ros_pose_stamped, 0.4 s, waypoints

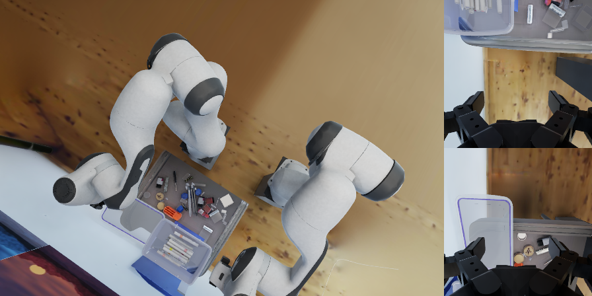R 347 -400 225, 0 0 -100, -100 1 0, 85. L 369 149 223, 0 0 -100, -100 1 0, 85. Camera 139 -35 1259, -14 -8 -99, -49 87 0
right_pose: {position: {x: 0.3473, y: -0.3999, z: 0.2247}, orientation: {x: -0.705, y: 0.710, z: 0.001, w: 0.001}}
right_gripper: {position: 0.0846}
left_pose: {position: {x: 0.3686, y: 0.1493, z: 0.2234}, orientation: {x: 0.703, y: -0.711, z: 0.000, w: 0.001}}
left_gripper: {position: 0.0848}

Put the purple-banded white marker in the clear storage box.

right_pose: {position: {x: 0.3469, y: -0.4006, z: 0.2253}, orientation: {x: -0.705, y: 0.709, z: -0.006, w: 0.001}}
right_gripper: {position: 0.0850}
left_pose: {position: {x: 0.3695, y: 0.1494, z: 0.2242}, orientation: {x: 0.704, y: -0.710, z: 0.000, w: 0.000}}
left_gripper: {position: 0.0849}
